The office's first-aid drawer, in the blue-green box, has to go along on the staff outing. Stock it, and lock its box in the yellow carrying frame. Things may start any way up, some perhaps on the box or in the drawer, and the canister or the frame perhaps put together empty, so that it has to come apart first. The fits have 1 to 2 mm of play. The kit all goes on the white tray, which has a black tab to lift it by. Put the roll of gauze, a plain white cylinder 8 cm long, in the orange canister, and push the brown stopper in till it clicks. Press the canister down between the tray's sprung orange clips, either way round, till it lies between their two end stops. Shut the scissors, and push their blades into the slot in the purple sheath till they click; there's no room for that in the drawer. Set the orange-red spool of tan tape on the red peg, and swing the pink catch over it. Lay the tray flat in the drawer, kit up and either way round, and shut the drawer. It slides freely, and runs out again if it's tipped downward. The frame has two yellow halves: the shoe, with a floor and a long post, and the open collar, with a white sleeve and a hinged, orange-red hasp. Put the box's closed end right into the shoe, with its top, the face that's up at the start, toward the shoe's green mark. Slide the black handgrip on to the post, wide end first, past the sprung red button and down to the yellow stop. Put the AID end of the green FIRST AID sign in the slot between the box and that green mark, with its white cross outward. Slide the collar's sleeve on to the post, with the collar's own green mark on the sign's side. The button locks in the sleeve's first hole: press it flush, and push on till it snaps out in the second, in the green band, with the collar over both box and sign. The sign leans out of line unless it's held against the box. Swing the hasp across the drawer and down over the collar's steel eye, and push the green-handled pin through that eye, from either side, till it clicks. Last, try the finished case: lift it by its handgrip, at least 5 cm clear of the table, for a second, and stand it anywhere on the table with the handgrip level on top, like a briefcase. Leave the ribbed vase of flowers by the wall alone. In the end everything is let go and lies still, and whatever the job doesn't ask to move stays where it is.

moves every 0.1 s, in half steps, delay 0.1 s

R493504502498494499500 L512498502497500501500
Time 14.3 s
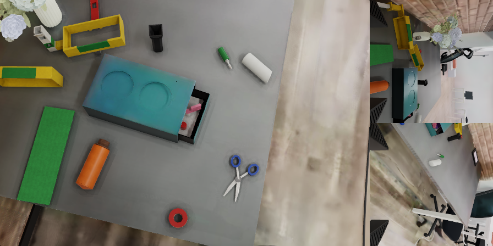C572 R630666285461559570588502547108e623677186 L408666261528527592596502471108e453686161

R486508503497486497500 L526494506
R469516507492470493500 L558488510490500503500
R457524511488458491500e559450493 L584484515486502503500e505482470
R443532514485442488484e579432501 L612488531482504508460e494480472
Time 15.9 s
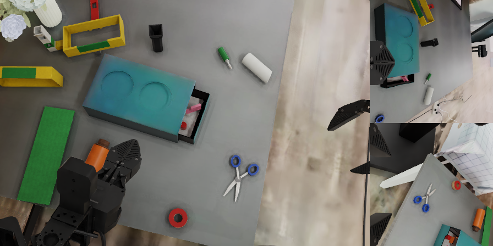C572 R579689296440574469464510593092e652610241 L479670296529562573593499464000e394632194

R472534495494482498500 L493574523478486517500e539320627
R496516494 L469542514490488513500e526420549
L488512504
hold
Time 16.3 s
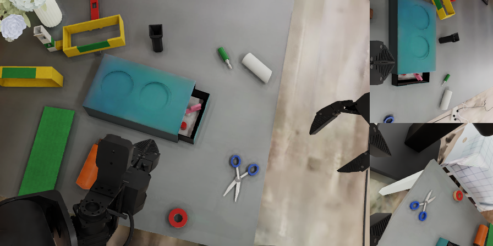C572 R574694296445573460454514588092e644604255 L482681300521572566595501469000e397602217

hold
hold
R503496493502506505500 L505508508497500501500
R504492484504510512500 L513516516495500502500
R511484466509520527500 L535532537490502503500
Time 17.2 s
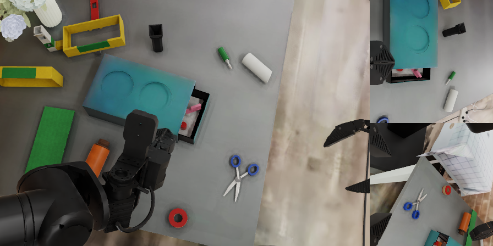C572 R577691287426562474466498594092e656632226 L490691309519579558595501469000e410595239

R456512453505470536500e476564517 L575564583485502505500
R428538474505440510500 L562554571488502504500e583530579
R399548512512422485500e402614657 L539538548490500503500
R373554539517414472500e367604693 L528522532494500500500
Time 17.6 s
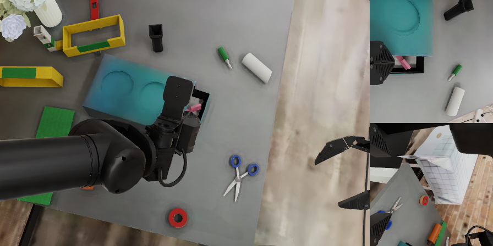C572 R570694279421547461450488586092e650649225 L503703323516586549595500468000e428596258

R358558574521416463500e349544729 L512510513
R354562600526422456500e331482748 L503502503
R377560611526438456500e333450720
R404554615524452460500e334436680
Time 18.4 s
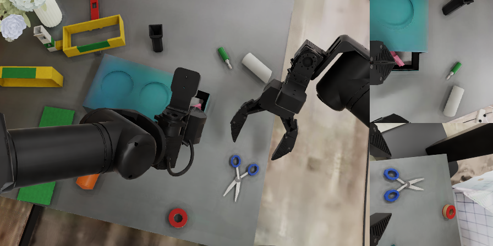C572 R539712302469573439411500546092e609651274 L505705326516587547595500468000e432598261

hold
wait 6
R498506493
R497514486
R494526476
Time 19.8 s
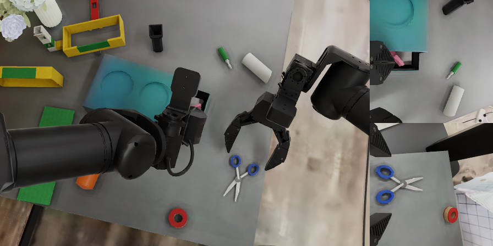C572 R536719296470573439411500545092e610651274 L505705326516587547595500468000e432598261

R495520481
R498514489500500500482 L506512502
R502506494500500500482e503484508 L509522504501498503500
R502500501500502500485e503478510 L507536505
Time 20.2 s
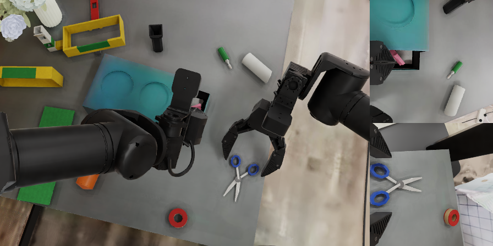C572 R535722293470573439410500544085e610652274 L506706326516587547595500469000e432599261

R509498505501500498494 L505546504
R504496506500500500475 L499544502
R503496503500502500476 L497538501
R499496502500502500468 L497520501
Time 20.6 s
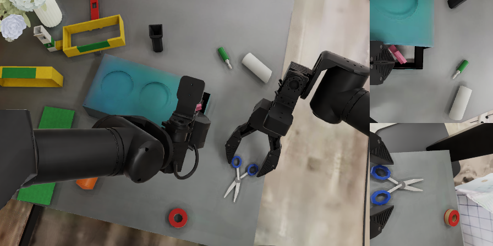C572 R536722294470574439410500545064e610649275 L508714326515587548595500469000e435604264

R499498502500500500479e500490504 L496510500
R500500500499500502488e498490506 L495502502
R501500503500500500490 L497502503
R499500502500502500490 L497502503
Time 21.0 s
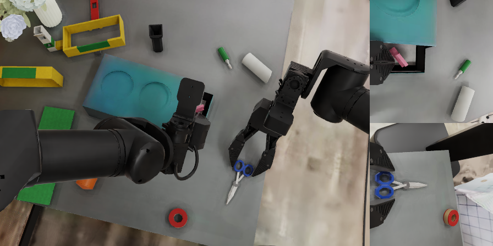C572 R536721294470573439410500544048e610648275 L508715326515587547595500469000e436605265

R499500502500502500490 L495502502
L495502502
L497502503
L497502503
L495502502
L495502502
L497502503
L497502503
L495502502
L495502502
L497502503
L497502503
L495502502
L495500502
L497500503
L497502503
L495502502
L495500502
L497500503
L497502503
L495502502
L495500502
L497500503
L497502503
L497502503
L495500502
R500486500 L507500498
R500474500 L517502496
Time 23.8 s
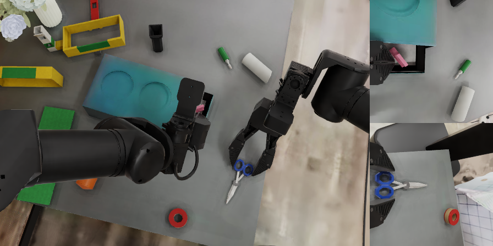C572 R536721294469573439411500545048e611647275 L508716326515587547595501469000e436605265

R493462491500514500490 L531500491
R488456480499530502490 L537500487
R487472463501554503490 L543500484
R483488450501572503490 L542500486
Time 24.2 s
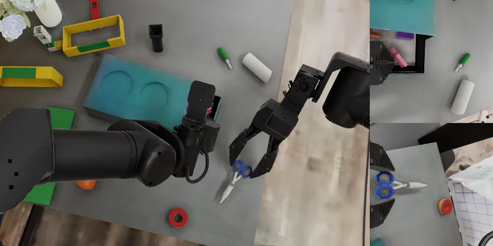C572 R533715292458573446421500561048e622643271 L513716324514587548595501469000e439606267

R487496435497576501490 L542500486
R483500429495576502490 L542500486e512524509
R481498428497574503490 L542502486e510528508
R482498431497574503490 L542502486
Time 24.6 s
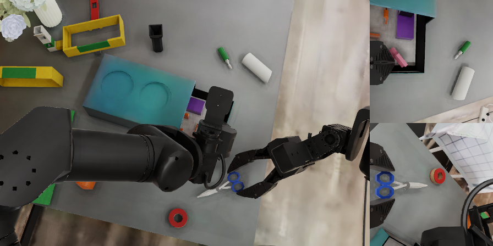C572 R529714283433572480470498595048e642637254 L522716321514587548595501469000e443609269

R482500437495562502490e528510449 L541500488
R484504442495552502490e513522466 L540500490
R487508461497534503490 L540500490e514526508
R493518469496516500490 L539500489e512532507
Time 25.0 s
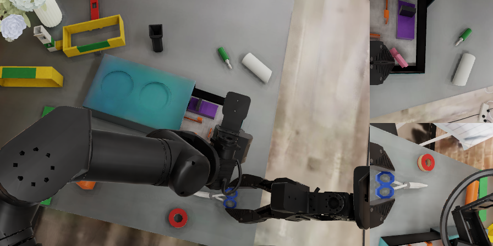C572 R526714276430571510513498599048e648637245 L529716319515587547595501469000e447611270

R496512488498508499490 L541500488
R494504487 L541500488
R496500494 L541500488
R495500496 L540500490e518534505
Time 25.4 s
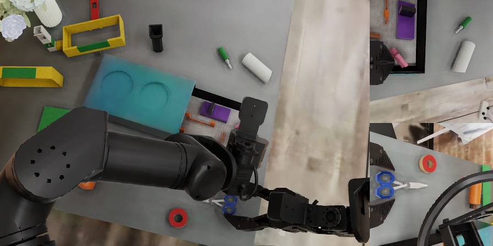C572 R525716272431571515521500598048e648639244 L538716316515587547595501469000e452617272

R495500496 L533500491e509538504
R495500496 L529500492
R497500497 L517500496
R497500497 L507500498
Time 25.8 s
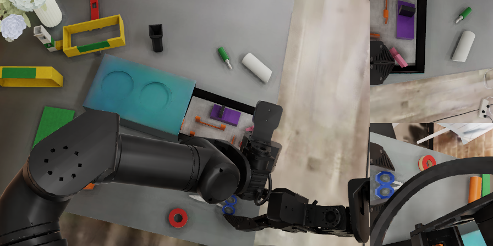C572 R525716272431571515521500598048e648639244 L544716314514587548595501469000e455621273

hold
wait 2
L493496502
L485490505
L482456508
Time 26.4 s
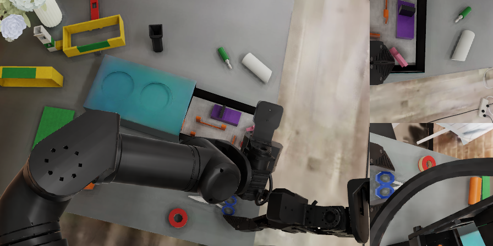C572 R525716272431571515520500598048e648639244 L543715314515587547595501469000e454621272

L488426508e467474491
L462432530486502503530e463464490
L434458547469502507530
L417468575472498511524
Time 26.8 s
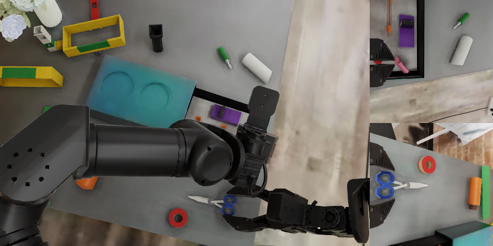C572 R525716272431571514520500598048e648639244 L537706315514592537594500467013e449615271

L421480570474500511509
L441492552481498510500
L461494539491496507500
L483498517e506512502
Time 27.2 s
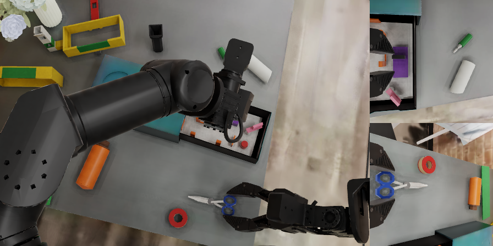C572 R525716272431571514520500598048e648639244 L524703326507598521594500466029e451609271

L492498510e497512501
hold
L499498504
L497498503
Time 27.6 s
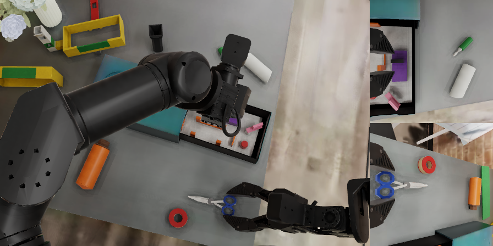C572 R525716272431571514520500598048e648639244 L523703327506598520594501467029e451611271

L497498503
L497498503
L499498504
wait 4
L500512504
L502524507
L503544510
L502556511
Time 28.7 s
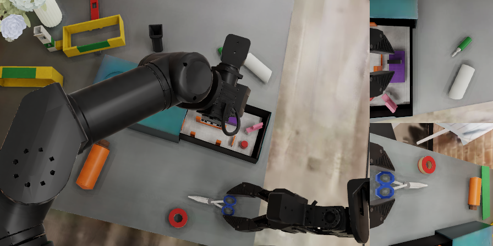C572 R525716272431571514520500598048e648639244 L523705328506598520594501467029e452612272

L499552508e509544505
L498540506e505540504
L502520501497498497471
L503506499498500499471
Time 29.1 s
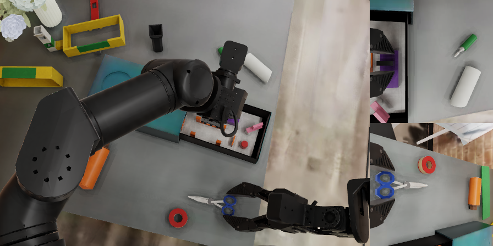C572 R525716272431571514520500598048e648639244 L523714330506598520594501467029e454619273

L502500501500500500480
L500500500500500500493
L500500500500500500493
L500500500500500500493
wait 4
L503496499
L508490497
L512478496
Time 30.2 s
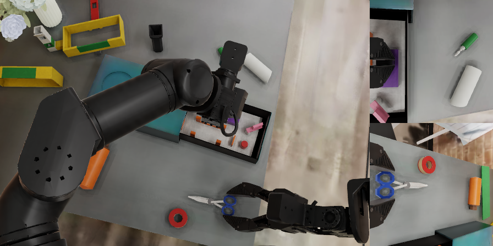C572 R525716272431571514520500598048e648639244 L523715330506598519594501467008e455620273

L517468496
L511454498e494492498
L504446500e490488498
L504436500
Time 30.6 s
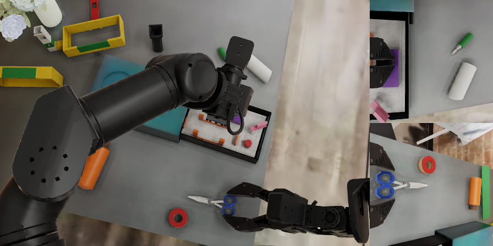C572 R525716272431571514520500598048e648639244 L525708329506598519594501467008e454617272

L502430501
L481434478503526499493
L458442449503550499493
L439450431500564500493
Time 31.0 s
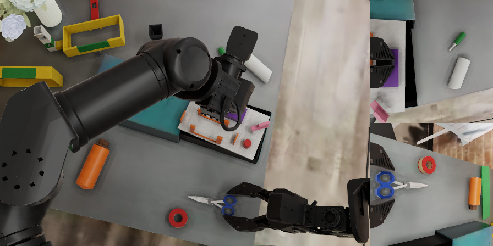C572 R525716272431571514520500598048e648639244 L522696325509598519589501455008e449612271

L440452423500572500493
L442460424500574500493
L450464425501576498493
L455472427499576497493e427480457
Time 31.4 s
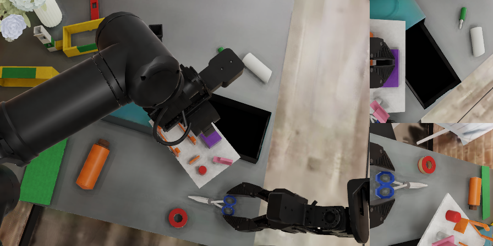C572 R525716272431571514520500598048e648639244 L508688311516598512555501416008e435608265

L454474424499582497493e421448439
L440478423502594501493e416440429
L428484410499604504493e416452423
L425494400497608507493e424470425
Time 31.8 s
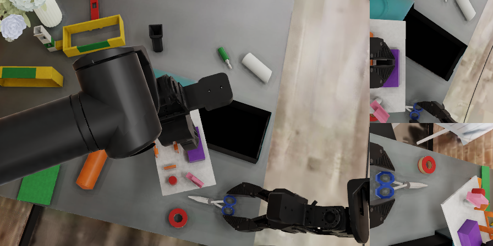C572 R525716272431571514520500598048e648639244 L502684303523597505513502401008e423605257

L425502405497604507493e437488437
L437512424498590506493
L452512447499576502493
L460514454498574499493
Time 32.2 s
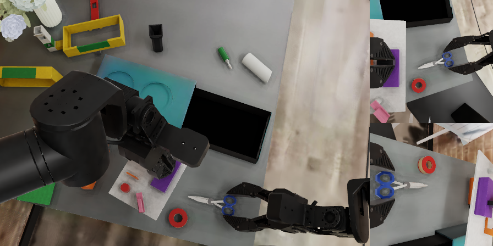C572 R525716272431571514520500598048e648639244 L490684287518598490445501416008e412603246

L461518461498572499493
L466528465497572501493
L471534469500574500493
L480548479498574499493
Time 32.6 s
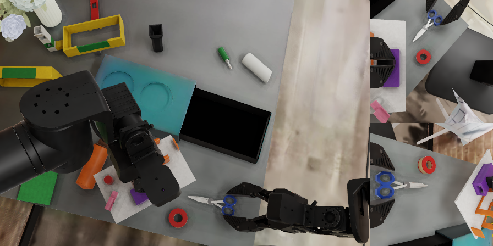C572 R525716272431571514520500598048e648639244 L482688279509598482409501459008e412607247

L487560489497572501493
L502570505497562501493
L516572519498550499493
L516554519498532499493
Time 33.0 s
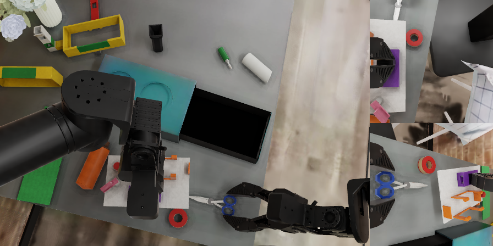C572 R525716272431571514520500598048e648639244 L481701278499598480400500508008e420612256

L511534511498518499493
L506516507500510500493
L504504501
hold
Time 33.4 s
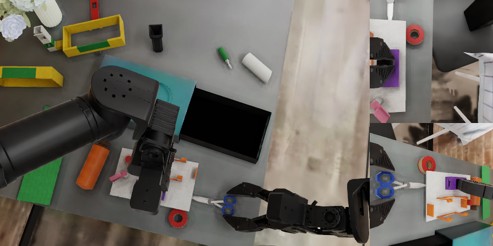C572 R525716272431571514520500598048e648640244 L482707281496598480402500521008e426617261

hold
hold
R489502502 L502510501
R479504505 L502520501
R469506509500498500490 L501528498501498498493
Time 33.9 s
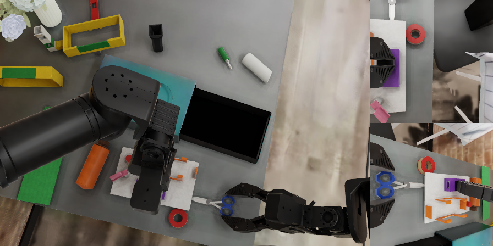C572 R524717272431571514520500598048e647640245 L482708281496598480402500521008e427617262

R463506513 L501532498
R462502515503498503490 L501530498
R464498514 L501528498
R479496509 L501516498
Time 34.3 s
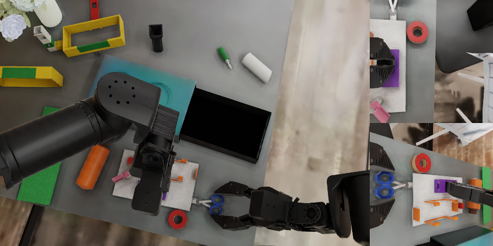C572 R517719273431571513519501598048e642645250 L483714281497598481402501520009e427620262

R490492505 L501510496
R494490504 L500508496
R494490504 L500508496
R494490504 L500508496
R494490504 L500508496
R494490504 L500508496
R494492504 L500508496
R494492504 L500508496
R494492504 L500508496
R494492504 L501498498
R494492504 L502490501
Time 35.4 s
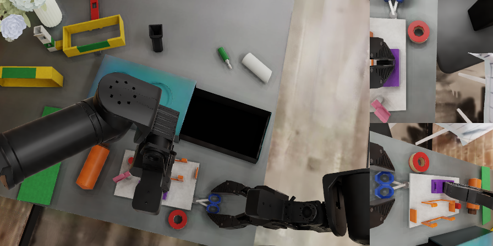C572 R516720273431571513519501598048e641646251 L483714282497598481402501520009e427621262

R504494500 L500482504
R519498496 L500480506
R540504492 L500488504
R553510486 L497496503
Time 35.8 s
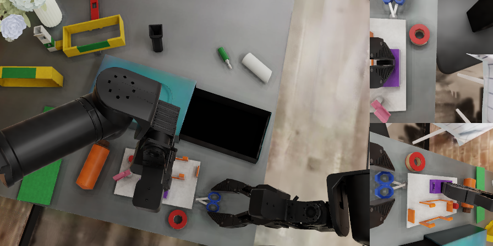C572 R517717274429569514518499598048e643645249 L483711282497598480402501520009e427619262

R557512486
R558514484
R546508486496500494490
R535502488496500494490
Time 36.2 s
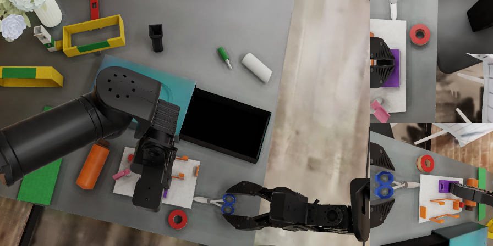C572 R526716272429569514518499598048e649639243 L483711282497598480402501520008e428619262

R521492495 L498510499
R515492499 L500518500
R511500498 L501524496
R511508498 L501524496
